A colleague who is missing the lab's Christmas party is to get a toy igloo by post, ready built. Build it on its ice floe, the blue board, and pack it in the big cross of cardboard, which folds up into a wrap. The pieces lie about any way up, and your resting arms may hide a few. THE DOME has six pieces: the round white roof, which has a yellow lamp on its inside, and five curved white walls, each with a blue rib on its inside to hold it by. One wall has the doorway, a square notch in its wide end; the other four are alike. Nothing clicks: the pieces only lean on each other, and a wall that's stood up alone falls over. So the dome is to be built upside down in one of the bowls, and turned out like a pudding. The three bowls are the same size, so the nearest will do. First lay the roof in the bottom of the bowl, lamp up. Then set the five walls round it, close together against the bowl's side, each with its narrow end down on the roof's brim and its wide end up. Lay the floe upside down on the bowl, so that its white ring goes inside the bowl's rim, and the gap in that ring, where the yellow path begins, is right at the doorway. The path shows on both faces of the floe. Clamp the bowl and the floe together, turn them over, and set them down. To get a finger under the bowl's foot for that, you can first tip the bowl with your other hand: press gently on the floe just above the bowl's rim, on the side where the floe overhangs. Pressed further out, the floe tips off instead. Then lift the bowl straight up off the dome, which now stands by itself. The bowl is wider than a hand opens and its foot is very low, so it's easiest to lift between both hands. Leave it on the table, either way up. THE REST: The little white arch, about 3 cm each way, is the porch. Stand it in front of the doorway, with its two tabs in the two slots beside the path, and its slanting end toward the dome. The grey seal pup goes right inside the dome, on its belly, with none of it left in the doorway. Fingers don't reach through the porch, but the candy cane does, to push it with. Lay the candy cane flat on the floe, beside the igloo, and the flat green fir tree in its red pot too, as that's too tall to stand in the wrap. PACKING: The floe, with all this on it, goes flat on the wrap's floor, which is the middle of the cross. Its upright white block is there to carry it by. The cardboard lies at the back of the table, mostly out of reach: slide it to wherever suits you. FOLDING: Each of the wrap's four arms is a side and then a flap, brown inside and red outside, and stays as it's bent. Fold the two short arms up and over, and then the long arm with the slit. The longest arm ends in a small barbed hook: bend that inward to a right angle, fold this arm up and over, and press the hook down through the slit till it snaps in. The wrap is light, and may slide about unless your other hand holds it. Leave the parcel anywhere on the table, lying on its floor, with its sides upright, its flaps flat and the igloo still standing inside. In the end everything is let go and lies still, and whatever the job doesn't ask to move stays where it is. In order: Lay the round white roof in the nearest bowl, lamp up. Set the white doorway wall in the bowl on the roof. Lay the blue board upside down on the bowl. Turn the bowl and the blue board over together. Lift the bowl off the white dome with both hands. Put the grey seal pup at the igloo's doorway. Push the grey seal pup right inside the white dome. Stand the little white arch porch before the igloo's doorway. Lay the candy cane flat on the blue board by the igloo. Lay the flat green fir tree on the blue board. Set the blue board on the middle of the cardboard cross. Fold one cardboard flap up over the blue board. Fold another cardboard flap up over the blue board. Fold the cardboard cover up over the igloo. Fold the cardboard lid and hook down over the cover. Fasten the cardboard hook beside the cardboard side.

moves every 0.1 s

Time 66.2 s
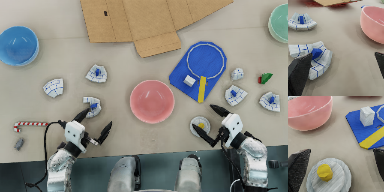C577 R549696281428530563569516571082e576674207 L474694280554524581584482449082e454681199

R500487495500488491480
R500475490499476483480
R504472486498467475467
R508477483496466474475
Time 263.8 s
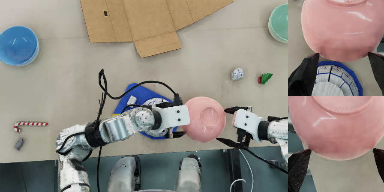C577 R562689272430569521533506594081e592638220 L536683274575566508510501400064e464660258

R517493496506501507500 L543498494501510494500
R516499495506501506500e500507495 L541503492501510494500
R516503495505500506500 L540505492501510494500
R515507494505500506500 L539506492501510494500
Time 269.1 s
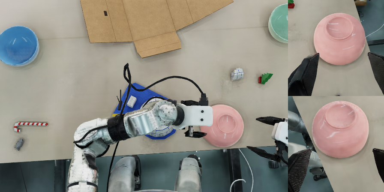C577 R582686266428563529540503592081e592640217 L550681272579561495492502400064e474658261

hold
hold
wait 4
L474499504494495500500
L447497508487491499500
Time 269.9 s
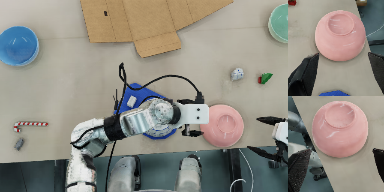C577 R582686266428563529540503591081e592640217 L544681274579561496497498400064e470658259

L430497506483488498493
L432495501483489497494
L433495500485489496494
L432495500486489495500
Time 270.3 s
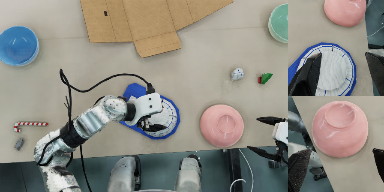C577 R582686266428563529540503591081e592640217 L517681276581558498514478403057e449658250

L431496501488487495494
L431496501490487496500
L431496500492486496495
L429497501493485497500
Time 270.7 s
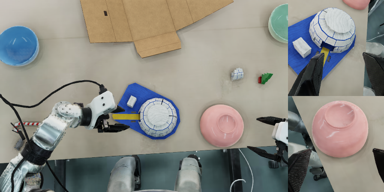C577 R582686266428563529540503591081e592640217 L491681275583556506530465411050e435654235

L428497500495484498494
L427498499496484500495e486482464
L426499497498484501494e490481468
L424499498501484504500
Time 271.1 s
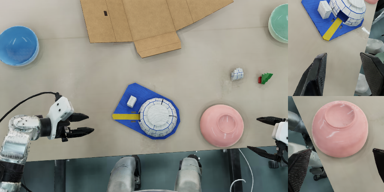C577 R582686266428563529540503591081e592640217 L466682272581556518546458422043e430647222

L422500495503484508494
L423501492503485510495
L424501489505486513500
L424502487505487516500
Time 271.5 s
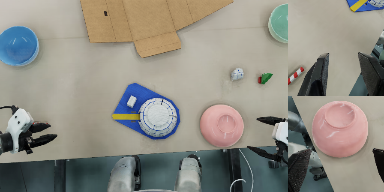C577 R582686266428563529540503591081e592640217 L440684267569565532564466431038e429641215

L428505483505490520500
L432506481504493523500
L442508478502496523500
L449509479500498523500
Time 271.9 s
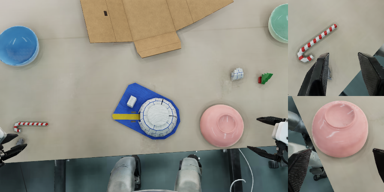C577 R582686266428563529540503591081e592640217 L419686260549577541575486435038e429640213

L457510479499499521500
L462511480498500520500
L475508485497500513500
L486504490497500507500
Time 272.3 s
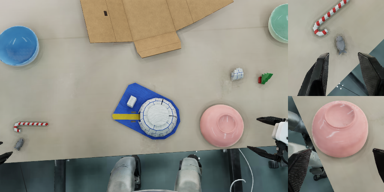C577 R582686266428563529540503591081e592640217 L409689256535584541576501435038e429640212

L493504492497499503500
L495504492496499502500
L495503493496499502500
L496503493496499502500
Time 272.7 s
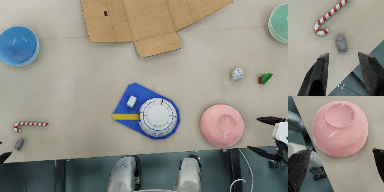C577 R582686266428563529540503591081e592640217 L409689256534585541575501434038e429641212

L495504492496498502500
L495503493497498502500
L496500497
L496500496
